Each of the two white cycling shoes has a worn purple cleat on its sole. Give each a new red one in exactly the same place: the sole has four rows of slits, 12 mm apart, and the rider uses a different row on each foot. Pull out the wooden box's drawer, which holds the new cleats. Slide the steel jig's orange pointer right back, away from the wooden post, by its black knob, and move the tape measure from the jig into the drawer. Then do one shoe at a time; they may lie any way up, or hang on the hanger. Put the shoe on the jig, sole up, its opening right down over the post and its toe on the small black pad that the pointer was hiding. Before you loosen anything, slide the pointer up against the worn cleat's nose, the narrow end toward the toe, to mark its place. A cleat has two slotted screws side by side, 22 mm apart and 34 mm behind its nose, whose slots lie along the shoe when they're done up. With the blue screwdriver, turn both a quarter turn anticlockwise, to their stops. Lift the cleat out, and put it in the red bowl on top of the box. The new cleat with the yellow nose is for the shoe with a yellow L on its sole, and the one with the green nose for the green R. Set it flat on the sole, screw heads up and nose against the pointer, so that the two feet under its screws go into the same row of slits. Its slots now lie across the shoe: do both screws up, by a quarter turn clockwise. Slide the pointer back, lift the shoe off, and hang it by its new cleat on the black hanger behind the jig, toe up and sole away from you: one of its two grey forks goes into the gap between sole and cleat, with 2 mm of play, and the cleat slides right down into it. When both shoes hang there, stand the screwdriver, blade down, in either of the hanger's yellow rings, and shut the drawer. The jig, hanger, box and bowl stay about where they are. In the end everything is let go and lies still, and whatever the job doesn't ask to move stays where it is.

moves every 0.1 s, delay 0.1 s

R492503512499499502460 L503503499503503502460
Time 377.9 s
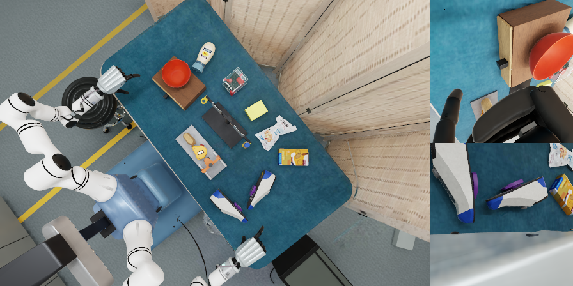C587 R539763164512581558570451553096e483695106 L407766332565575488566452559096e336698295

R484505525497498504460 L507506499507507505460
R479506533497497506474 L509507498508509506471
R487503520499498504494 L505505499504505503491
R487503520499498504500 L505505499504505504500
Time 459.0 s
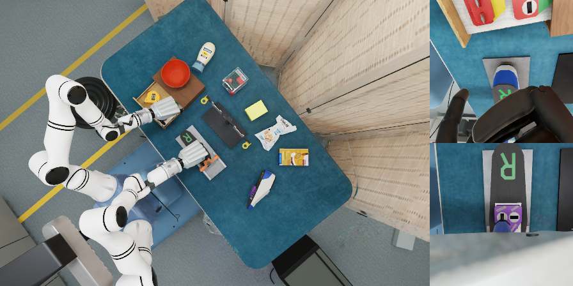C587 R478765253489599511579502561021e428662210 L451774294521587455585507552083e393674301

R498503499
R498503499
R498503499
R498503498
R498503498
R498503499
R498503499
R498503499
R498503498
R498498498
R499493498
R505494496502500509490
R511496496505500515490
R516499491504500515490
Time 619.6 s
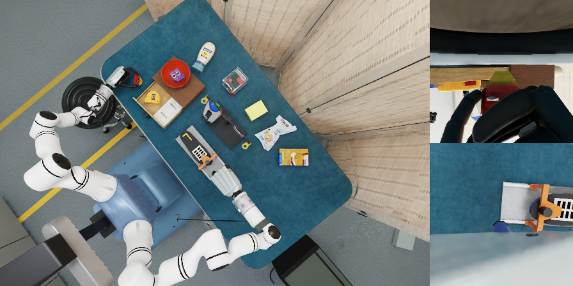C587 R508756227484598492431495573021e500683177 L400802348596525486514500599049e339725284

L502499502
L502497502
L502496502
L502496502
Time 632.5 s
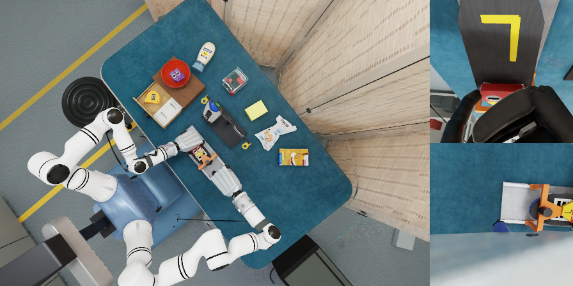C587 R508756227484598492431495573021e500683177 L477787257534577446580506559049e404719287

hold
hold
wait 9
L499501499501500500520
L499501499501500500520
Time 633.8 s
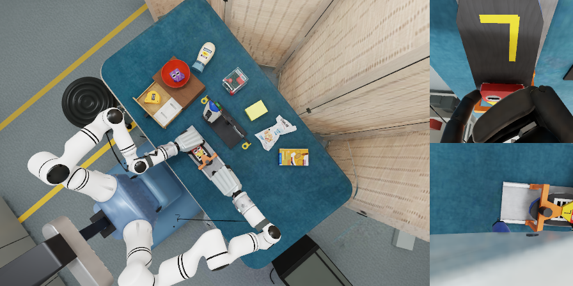C587 R508756227484598492431495573021e499682178 L477787258534577446580506559049e404719287

R492503512500501496490 L498491501500501501514
R484505525499501492490 L499480503500501500505
R480504527498501492490 L501475503
R480505525498502491490 L492482513502500500500
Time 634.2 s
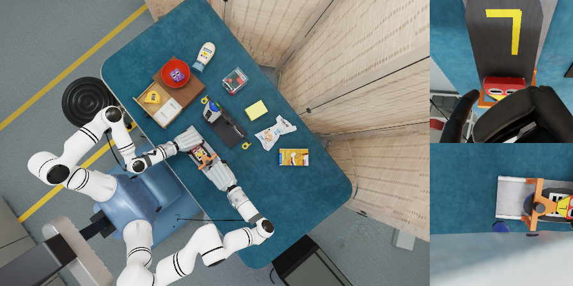C587 R505757233492599492431501573021e495677184 L476783258532577446581507558055e404716289

R478505525498502491490 L485486524503501501500
R478503523498502493490 L483490528503501502500
R477502519499502494490 L482492527503502502500
R475502518499501495490 L480493528503502502500
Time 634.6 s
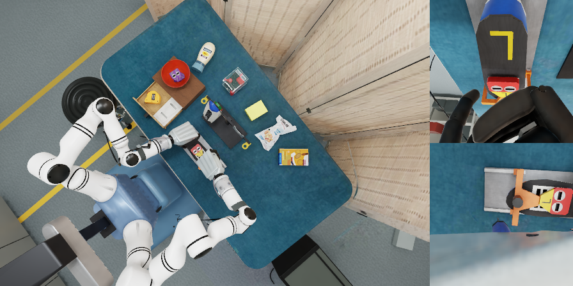C587 R497759243504599490434510574021e485667194 L471778266530580447582507557055e399710296

R471501518498501495490 L479493531504502502500
R482501511499501497490 L488495518
R480501510499501498490 L488495518502501500500
R477502513498501495490 L483493523502502501500
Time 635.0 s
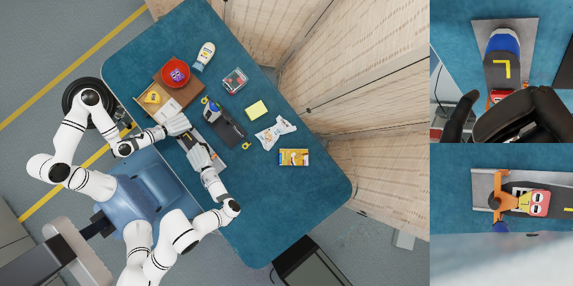C587 R488759249510599488436515575021e476662199 L464777276526582450583507555055e390703302

R468500518498500495490 L479492533504501502500
R480501509 L488494518503501501500
R485502507499500498490 L490495515502501501500
R486503508499501497490 L488495516502502501500
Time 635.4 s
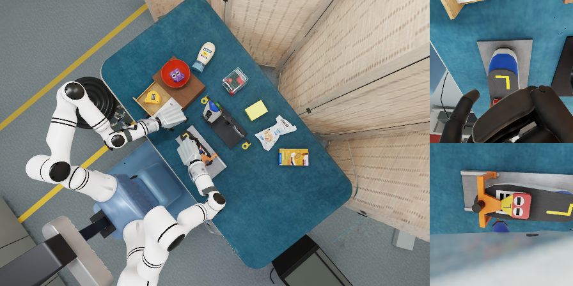C587 R480759255515598487437520575021e467658202 L458775285524584452584508554056e381695305

R482502509 L487495521503501501500
R486503506499500498490 L490495515
R490502505 L492495512502502500500
R490501504499500498490 L494496510
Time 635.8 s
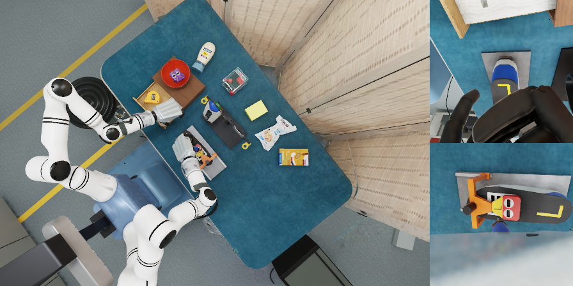C587 R474760258519597486438523575021e462657204 L453774292521586453584508553056e375690306

R494504502 L497498505
R496508501 L500498502
R498509500 L501498502
R498508501 L501498502
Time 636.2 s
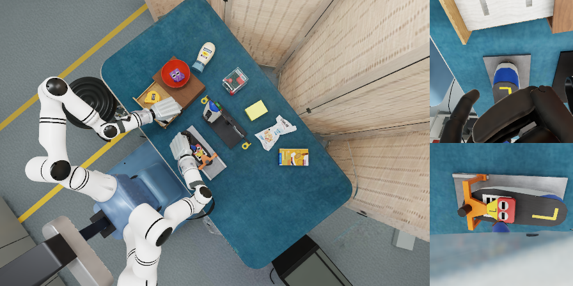C587 R472762259520597485438524575021e459658205 L452773293521586453585508552056e372688306

R498508501 L501498502
R499506501 L501498502
R500503500 L501499501
hold
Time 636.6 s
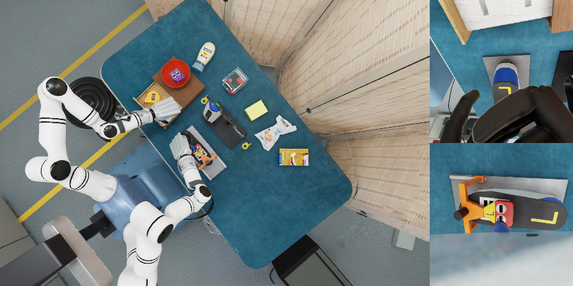C587 R471764259520597485438524575021e460659206 L452773293521586454585508552056e372688306

hold
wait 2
R504498501503502507490
R508496501506504514490
R514495498506503517490
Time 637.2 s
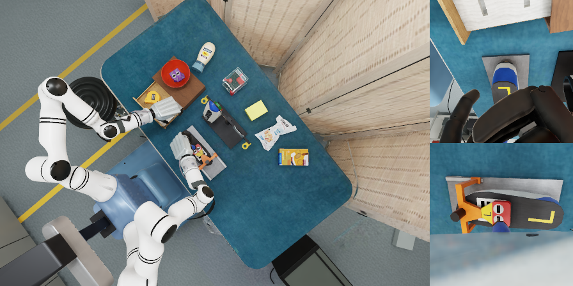C587 R472764260513598487438518577021e464661205 L452773293521586454585507552056e372688306

R515494497506501518490
R516496497505500516490
R513498497505500513490
R507500498503499507490
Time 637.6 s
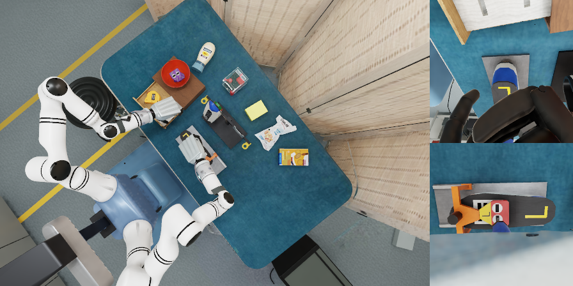C587 R478762258489599495439497579021e479670201 L452773293521586454585507552056e372688306

R503501499502499505490
R503501499502499505490
R502502498501500504490
R500502499
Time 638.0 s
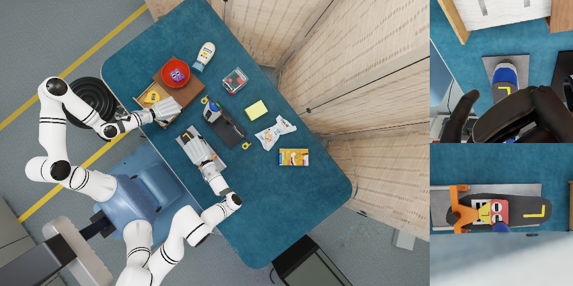C587 R480762258481598498439490579021e484675198 L452773293521586454585507552056e372688306

R498502500
R499502500
R500502500
R500503500
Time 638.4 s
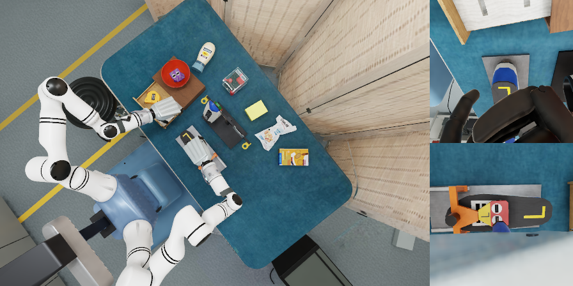C587 R480763258480598498439489579021e484677198 L452773293521586454585507552056e372688306

R500504500
R499504500
R500504500
R500504500
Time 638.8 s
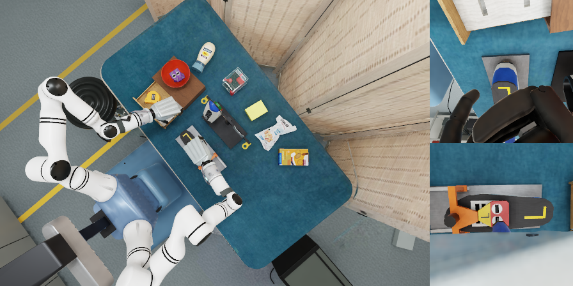C587 R480765258480598498439489578021e485678198 L452773293521586454585507552056e372688306

R500502500
hold
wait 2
R500501500500508500490
R500501500500517500490
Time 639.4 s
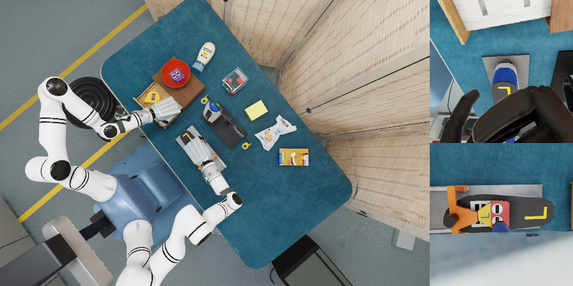C587 R480765258480598499440489579021e485678198 L452773293521586454585507552056e372688306

R499501499498521501490
R498501498498521501490
R498501497499520501490
R498501497499521501490
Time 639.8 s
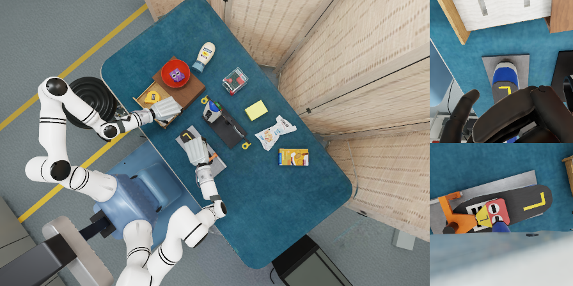C587 R480765259482598505464489593021e482672199 L452773293521586454585507552056e372688306

R498501498498521501490
R498500498498521502490
R497500498499520502490
R496501499500520501490
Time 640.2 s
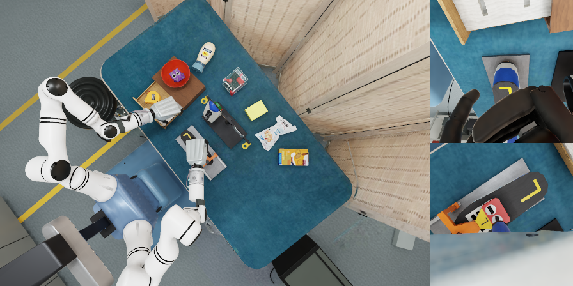C587 R481765258483598509493490599021e477669201 L452773293521586454585507552056e372688306

R496501499500520501490
R495501499500519501490
R495500500500519501490
R496500500500520501490
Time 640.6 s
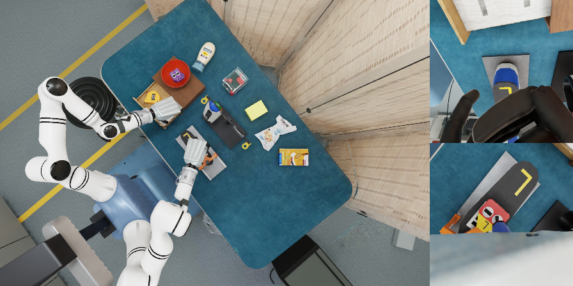C587 R481765258486598514523489597021e470670206 L452773293521586454585507552056e372688306

R496500500500519500490
R496501501500519500490
R497500501500520500490
R498500502500520501490
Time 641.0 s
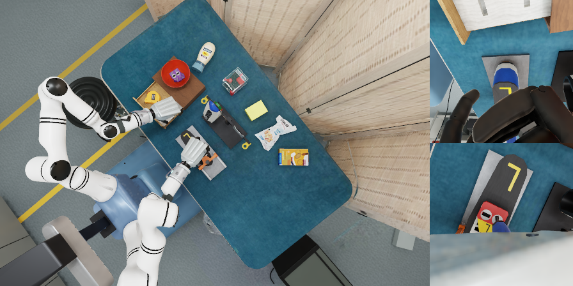C587 R480765258491598517549490586021e461672211 L452773293521586454585507552056e372688306

R498500502501520501490
R498500502501520500490
R498500502501520500490
R498500502501520500490
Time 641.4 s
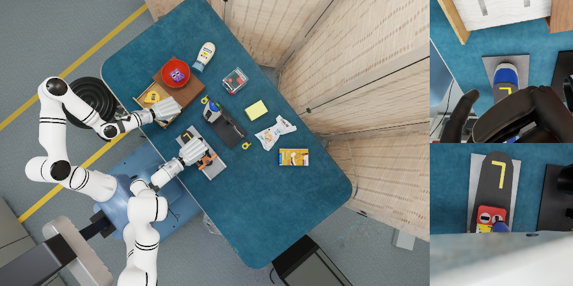C587 R480765258496598519572490568021e453674214 L452773293521586454585507552056e372688306

R498500502501520500490
R499500502501520501490
R499500502501512501490
R499500502501504500490
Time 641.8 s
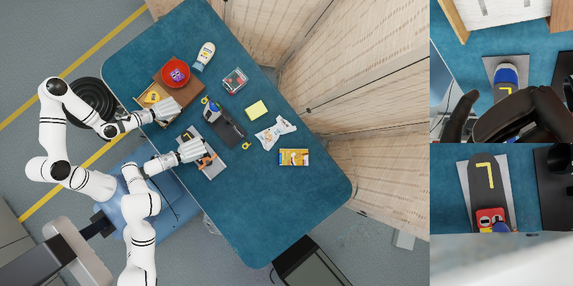C587 R480765258501598519588490547021e448678216 L452773293521586454585507552056e372688306

hold
hold
hold
hold
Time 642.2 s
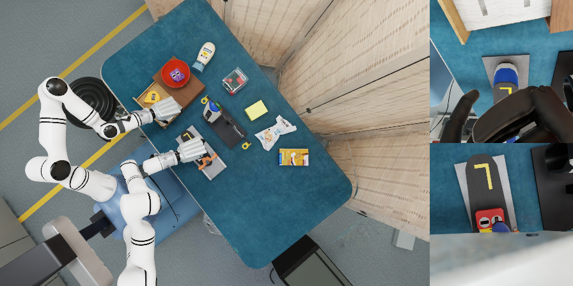C587 R480765258502598519588489545021e447679216 L452773293521586454585507552056e372688306

R500498500500493500490
R499497500500486500490
R500492499500489500490
R501486498499495500490
R497488496499491500490
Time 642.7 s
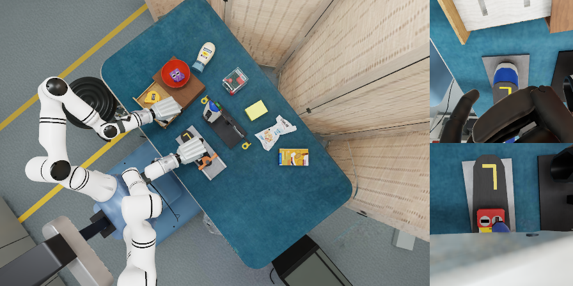C587 R479764258499598519582490556021e449675215 L452773293521586454585507552056e372688306

R492493494500484500490
R492497490498481499490
R494497490497480499490
R496498493497480499490
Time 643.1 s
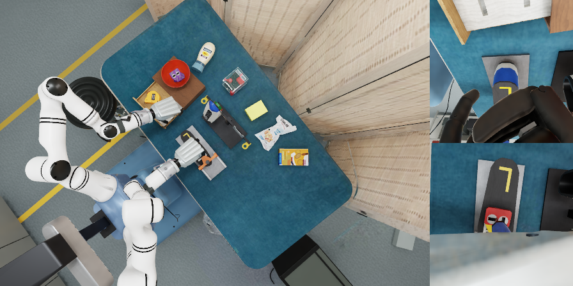C587 R476761256494598518568490573021e452670213 L452773293521586454585507552056e372688306

R497499494497481499490
R499499496497481499490
R501499498497481499490
R503500499497482499490
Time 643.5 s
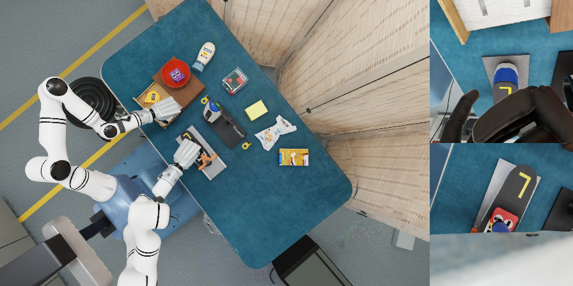C587 R474761255491599512544493589021e458666210 L452773293521586454585507552056e372688306

R503500499496482499490
R502500500496482498490
R501499501496482498490
R500500501496482497490
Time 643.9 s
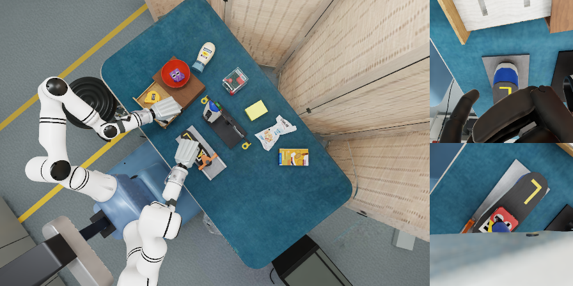C587 R473762256490599504519498598021e466662205 L452773293521586454585507552056e372688306

R502499501496482496490
R501500501496482496490
R501500502496483496490
R500500502496483495490
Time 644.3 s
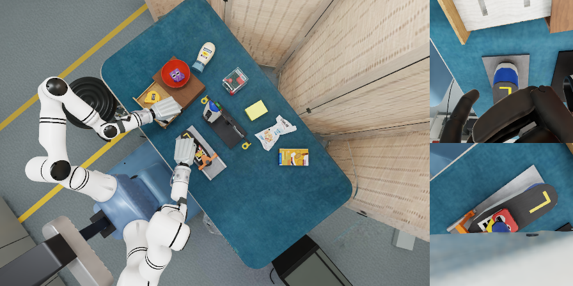C587 R472763256494600495492504600021e471659200 L452773293521586454585507552056e372688306

R499499502496482494490
R498500501496483494490
R499500501496483493490
R498501500496483493490
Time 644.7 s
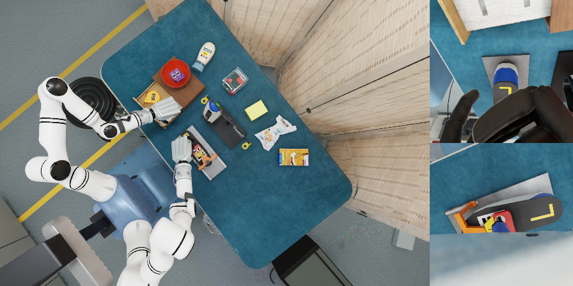C587 R470763256503599488467512594021e474656197 L452773293521586454585507552056e372688306

R498501500497483492490
R497501500497483492490
R495501500497483492490
R498500501499489495490
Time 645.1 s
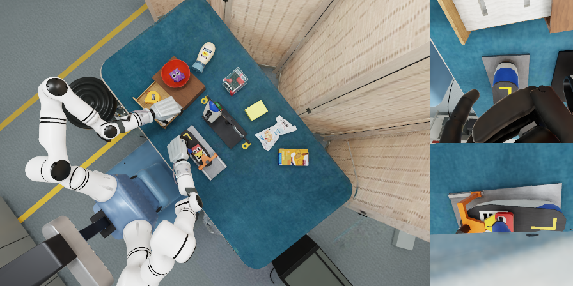C587 R468765256516598485447522582021e475655195 L452773293521586454585507552056e372688306

R500499502500496498490
R501499501
hold
hold
